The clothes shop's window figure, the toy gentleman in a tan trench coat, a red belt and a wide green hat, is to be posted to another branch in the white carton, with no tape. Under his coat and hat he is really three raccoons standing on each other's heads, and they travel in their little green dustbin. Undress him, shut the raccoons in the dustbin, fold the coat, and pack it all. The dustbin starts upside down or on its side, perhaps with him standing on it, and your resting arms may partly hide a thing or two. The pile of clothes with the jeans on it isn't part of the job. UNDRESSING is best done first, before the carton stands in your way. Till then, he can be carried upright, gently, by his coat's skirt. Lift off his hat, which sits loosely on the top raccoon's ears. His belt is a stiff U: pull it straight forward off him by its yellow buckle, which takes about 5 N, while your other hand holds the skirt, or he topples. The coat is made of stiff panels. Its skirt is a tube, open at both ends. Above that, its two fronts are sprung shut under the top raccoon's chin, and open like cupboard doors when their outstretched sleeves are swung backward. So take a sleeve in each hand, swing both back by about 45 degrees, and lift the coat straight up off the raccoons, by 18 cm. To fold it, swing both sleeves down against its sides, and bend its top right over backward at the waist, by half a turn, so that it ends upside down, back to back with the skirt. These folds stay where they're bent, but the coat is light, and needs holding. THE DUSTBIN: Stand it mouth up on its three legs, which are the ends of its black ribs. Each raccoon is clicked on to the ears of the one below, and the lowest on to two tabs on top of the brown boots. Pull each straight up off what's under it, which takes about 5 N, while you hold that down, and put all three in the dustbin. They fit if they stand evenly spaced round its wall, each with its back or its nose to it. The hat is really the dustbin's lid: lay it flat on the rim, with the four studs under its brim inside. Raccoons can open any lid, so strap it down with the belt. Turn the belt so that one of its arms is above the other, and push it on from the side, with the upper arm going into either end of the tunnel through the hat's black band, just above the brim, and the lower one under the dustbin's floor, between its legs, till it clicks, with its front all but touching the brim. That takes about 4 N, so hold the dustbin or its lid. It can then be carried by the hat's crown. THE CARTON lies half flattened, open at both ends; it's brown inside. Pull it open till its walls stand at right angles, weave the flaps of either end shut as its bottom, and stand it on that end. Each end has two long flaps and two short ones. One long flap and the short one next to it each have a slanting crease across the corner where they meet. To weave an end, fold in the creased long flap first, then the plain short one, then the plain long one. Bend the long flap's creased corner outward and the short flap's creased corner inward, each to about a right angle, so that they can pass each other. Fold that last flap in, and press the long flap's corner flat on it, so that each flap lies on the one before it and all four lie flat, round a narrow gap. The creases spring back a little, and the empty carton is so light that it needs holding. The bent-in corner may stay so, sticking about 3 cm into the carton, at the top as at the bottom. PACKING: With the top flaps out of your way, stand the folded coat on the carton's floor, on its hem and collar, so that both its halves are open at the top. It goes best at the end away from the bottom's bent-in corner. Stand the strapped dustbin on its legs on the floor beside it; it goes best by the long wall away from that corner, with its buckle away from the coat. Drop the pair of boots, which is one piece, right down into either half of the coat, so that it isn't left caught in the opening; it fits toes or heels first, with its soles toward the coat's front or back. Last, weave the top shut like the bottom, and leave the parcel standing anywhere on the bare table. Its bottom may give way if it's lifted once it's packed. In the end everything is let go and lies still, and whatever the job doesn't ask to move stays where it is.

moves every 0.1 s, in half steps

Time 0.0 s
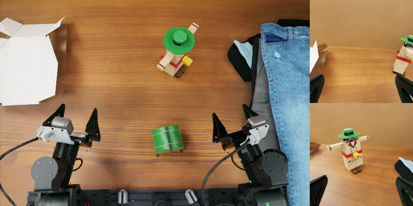C571 R553670304470507595595510529091 L451669305519503598597485481092

R490484498491496502500
R479468497484492503500
R453474497453486503500
R431478498430480504500
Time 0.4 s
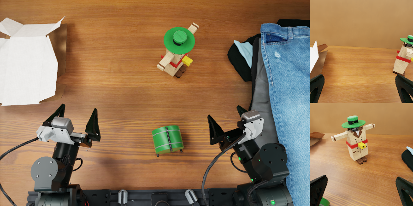C571 R549672303466523591594513532091 L451669305519503598597485481092

R413500499409480500500
R408508502402482498500
R402510501401486491500
R396510501402488486500
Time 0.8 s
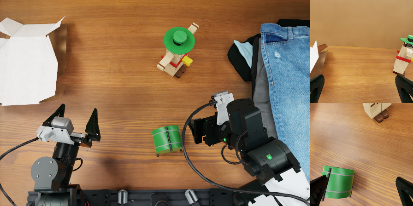C571 R534680300462580547592526530091 L451669305519503598597485481092

R393514500404492476500
R391518500408494468500
R391518500417496460500
R393522500423496455500
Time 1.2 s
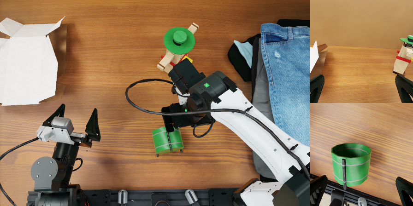C571 R521685297483598495596518523091 L451669305519503598597485481092

R413518502445498465500
R431516505464500475500
R469510500483502483500
R493512498494502487500
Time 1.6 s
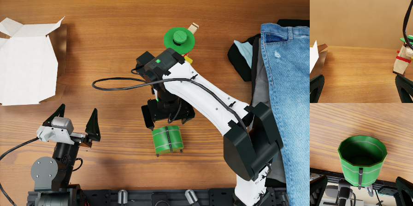C571 R512690296505594467597503523091 L451669305519503598597485481092

R503508497498502491500
R502506499
R500506500
R500506500
R500506500
R500506500
R499506498
R499506498
R500506500
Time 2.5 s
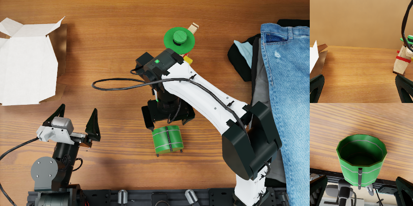C571 R512690296505594466598502522091 L451669305519503598597485481092

R499504498
R499504498
R497504500
R497504500
R491504495503502503500
R484504490503504510500
R486520480502506509500
R491528471501508507500
R491528471501506507500
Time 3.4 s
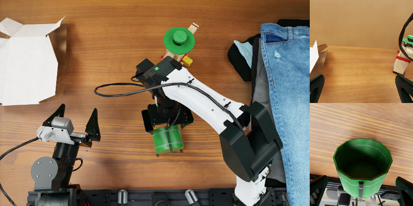C571 R512696295504594467598503520091 L451669305519503598597485481092

R493524472499506506500
R491522476499504506500
R492524478501502507500
R492524478499502506500
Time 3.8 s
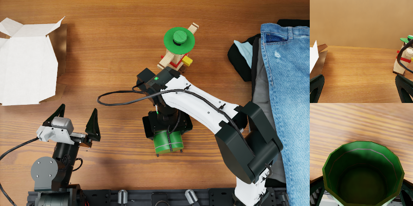C571 R512703291504594466598503519091 L451669305519503598597485481092

R493522480
R492512484
R493504488500502503500
R499500493499502498500
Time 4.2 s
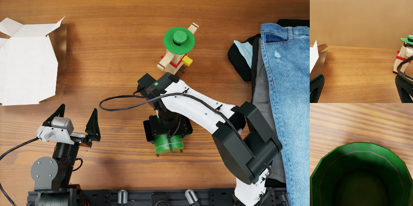C571 R513707289504594466598503519091 L451669305519503598597485481092

R505500496501500494500
R505500496501500494495
R505500496502500496495
R500502497500500497492
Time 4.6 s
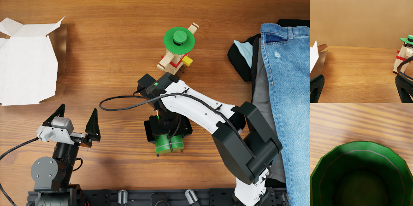C571 R513706289504594465598502518088 L451669305519503598597485481092

R500502497500500497492
R500500497500500497495
R500500497500500497495
R500502497500500497506
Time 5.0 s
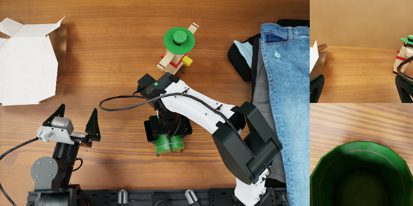C571 R513707289504594465598502518088 L451669305519503598597485481092

hold
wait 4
R502476522509500505500
R504450549519500510500
R532440560529502510500
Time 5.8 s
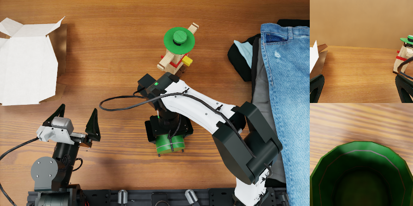C571 R514706289506594465598501518088 L451669305519503598597485481092

R552430569540504511500
R571428579563508510500
R584436581578510506500
R589446582592510501500 L502480499493500501500
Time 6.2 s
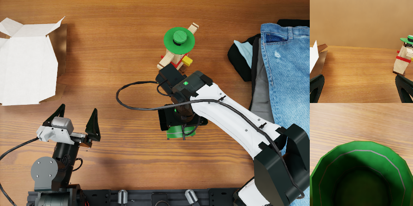C571 R522697299498600493599503514088 L451669305519503598597485481092

R592454582601512499500 L503460500487498503500
R597466578604516497500 L505460506458498506500
R603474573604518494500 L506470513435498510500
R609488571603522492500 L501488520411498512495
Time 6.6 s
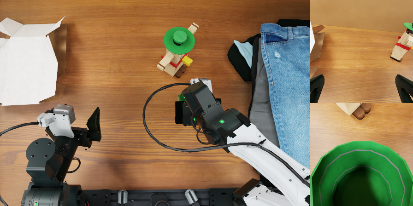C571 R532692313491586551600505508088 L453669305521530593597481484092

R613498567600522489500 L502492524402498514495
R608526558579518486500 L503490526398500515495
R601554549560512481500 L506490529398500515500
R582566536532506479500 L506494529399500514500
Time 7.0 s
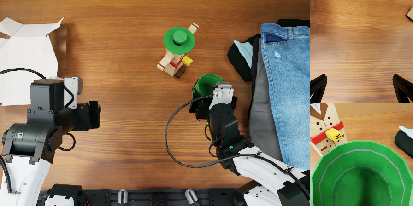C571 R547694328498540592600508499088 L454672305517589542598482498085

R565570521512502477500 L506498529402500514500
R538542520508498485500 L516506531419506515500
R520522527508494491500 L525510539437512519500
R513510525508494494500 L531516534486518514495
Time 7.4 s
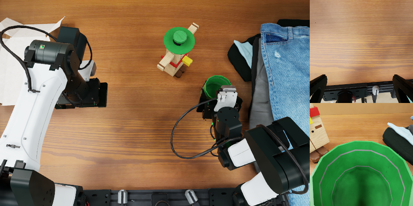C571 R555703331503536593600502496088 L458675308510599492600490500084

R507494530510494497500 L532518528529522510495
R502486527510494499500 L523506518572516499495
R498480525510496499500 L511492504595508489500
R498488510504498499514 L503482497608504483500
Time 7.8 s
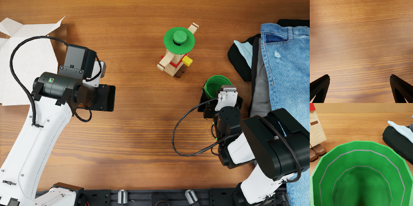C571 R555704332502536593600501498088 L463676314515592535599489488078

R499500493500500497500 L505486493607502481500
R501500494 L512504493598504483500
R502500496 L519518497594506484500
L545550517579512486500
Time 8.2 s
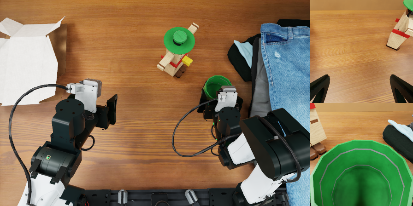C571 R555705331502536593600501498090 L467672317529544585596486474078

R502496499 L569580533565516490500
R502496499 L607598556541526497500
R502496499 L630616568521532506500
R503496500 L638616575506532513500
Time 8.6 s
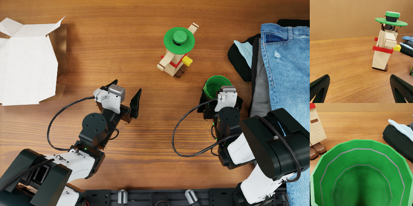C571 R555705331502536593600501498090 L486684328544514589590490457078

R503496500 L640590581507532515500
R503496500 L638566578512532511500
R503496500 L633562572515534511500
R503496500 L605552551511528509500
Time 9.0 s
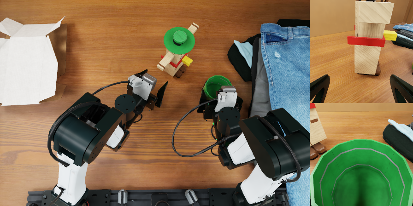C571 R555705331502536593600501498090 L507698342557514581582497443078

R503496500 L578542534508524509500
R503494500 L529534513499512508500
R503494500 L493540498493504511500
R503496500 L485532492494502508500
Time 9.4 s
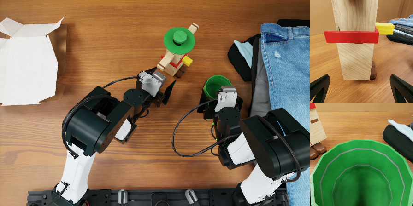C571 R555705331502536593600501498090 L512701345561515578579499439078

R502496499 L489528491495502507500
R502496499 L492522496497502505500
R503496500 L493522498
R502496499 L493520498
R502496499 L490522498
R503496500 L490520498
R501496502 L492520499
R501496502 L492520499
R501496502 L492520499
R501496502 L492520499
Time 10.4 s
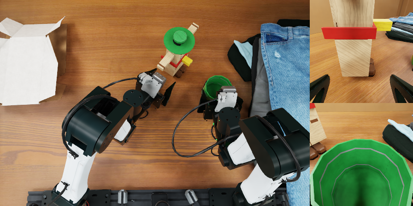C571 R555705331502536593600501498090 L512703344561516577578500438078

R501496502 L492520499
R501496502 L492518499
R501496502 L493512498
R501496502 L496506498
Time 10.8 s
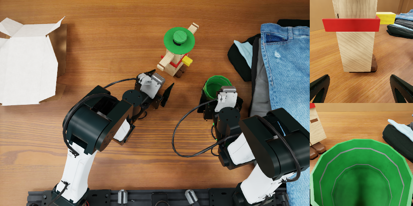C571 R555705331502536593600501498090 L511704344561518577578500438078

R501496502
R501494502
R501494502
R501494502 L508486519505496493500
R501494502 L519470539513492487500
R501494502 L538468552517494483500
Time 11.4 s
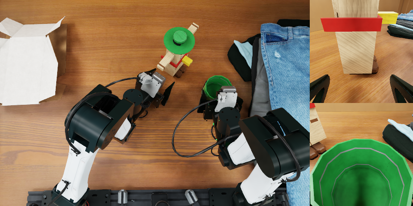C571 R555705331502536593600501498090 L513704346561515578578501438078

R501494502 L549472553517494480500
R501494502 L547490547511496485500
R501494502 L542498541504496489500
R501496502 L537490532502498490500
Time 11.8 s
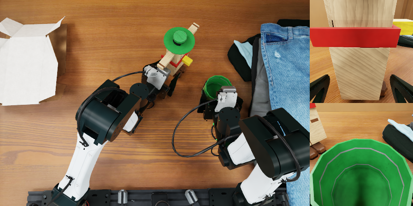C571 R555705331502536593600501498090 L517705354560508579579501439078

R501496502 L532486526501498492500
L526486515502498493500
L520488509501498494500
L504504499499500498492
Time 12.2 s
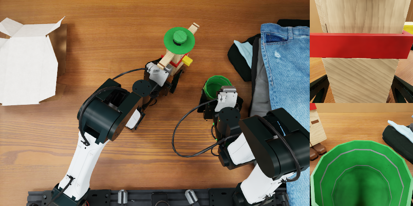C571 R555705331502536593600501498090 L519705356560508579580501440076

L492516494494500502492
L494516492496500501484
L498510491496500501484
L502504496500500500484
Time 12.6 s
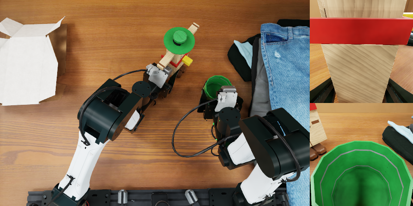C571 R555704331502535594600500498090 L518707355560510579580500440054

L503500497500502500484
L503500500500500500484
L503498500500500500484
L502498499500500500492
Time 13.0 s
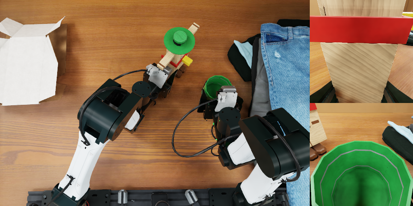C571 R555704331502535594600500498090 L518707355560511579580500439046

L503498500500500500492
R490468506498496504500 L504476502503500497492
R476438512496492508500 L505454503506500495490
R480392504491494511500 L503440503506502495490
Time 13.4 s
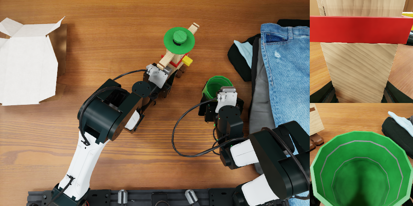C571 R556705329503547588600497498090 L518707355560511579579500439046

R483364498483496514500 L503426503506502495490
R490356498487498516500 L495416509509510495490
R492356509495500519500 L490408519514516491490
R492396515498500517500 L479416534516526492490
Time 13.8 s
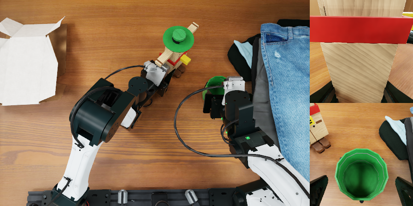C571 R556691325503559580600497499090 L516706355562516577578499437046

R492428515503500516500 L476422543519536492490
R482462513502498512500 L475422545522544492490
R475480511498496510500 L475424539522548492490
R454464526498490510495 L479430528523552494490
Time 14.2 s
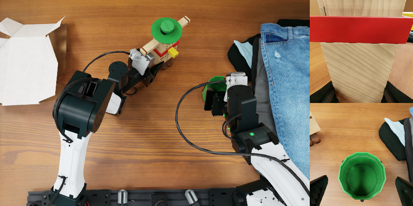C571 R555687326502563578600498499089 L506704363574515565566498425046

R434448537498486510495 L485440520520556496490
R404416560498478507492 L487448513519556497490
R386398572497472505492 L489450512520552496490
R373386582497468505492 L496454508523542496490
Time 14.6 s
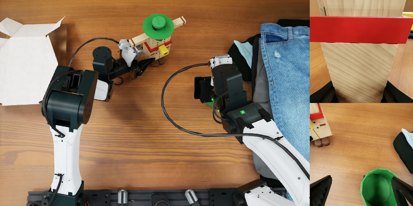C571 R542678334495568573599497510078 L500704366587514548549496413046

R369384583498468507492 L504460505523534496490
R366386580495466507492 L513468503523524496490
R367388578494466505492 L514472504522516495490
R373392572495466507492 L512474508520510496490
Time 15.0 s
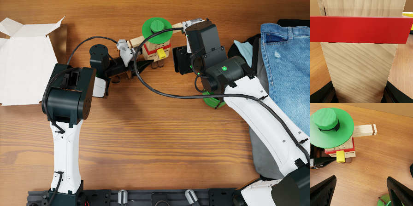C571 R523663348485573567597497524066 L500706365591512540541499409046

R376396567497466505494 L509476511517508496490
R400416549498472507500 L509476514516506497490
R422434534501478507500 L509476511513506497490
R461476512497490503500 L506490501504504499490
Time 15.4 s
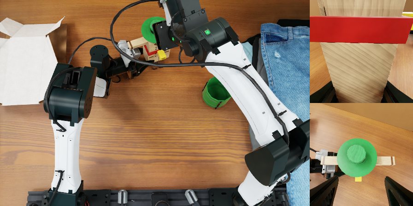C571 R510653357478575562594498535062 L500706365592510539539501408046

R486506502494498499500 L504506489497502500490
R493512495 L502504490
R492504494 L504502492
R492500494 L503500495
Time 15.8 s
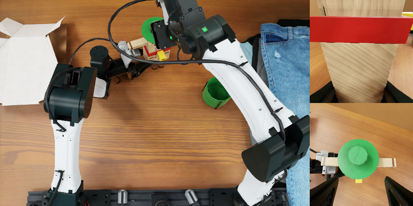C571 R510654358479576561594498535062 L500707365592510538539500408046

R492500494 L503500495
R492500494 L503500495
R492500494 L503500495
R492500494 L503500495
R492500494 L503500495
R491498495 L503500497
R490496498 L503500497
